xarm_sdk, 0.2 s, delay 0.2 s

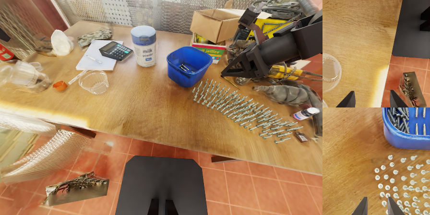R 488 -165 204, 36 42 -83, 76 -66 -1, 19. L 400 343 316, 5 -42 -91, -100 -9 -1, 33. Base. Camera 218 26 410, 52 2 -85, 6 -100 1
right.set_servo_cartesian([488.0, -165.0, 204.3, -179.6, -33.8, 48.8])
right.set_gripper_position(164)
left.set_servo_cartesian([400.4, 343.1, 316.2, -179.6, -24.9, -84.8])
left.set_gripper_position(279)
base.move(0.0, 0.0, 0.0)

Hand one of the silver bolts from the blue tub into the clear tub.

right.set_gripper_position(168)
left.set_servo_cartesian([400.6, 343.2, 316.5, -179.6, -24.9, -84.8])
left.set_gripper_position(285)
base.move(18.6, 8.8, -0.5)
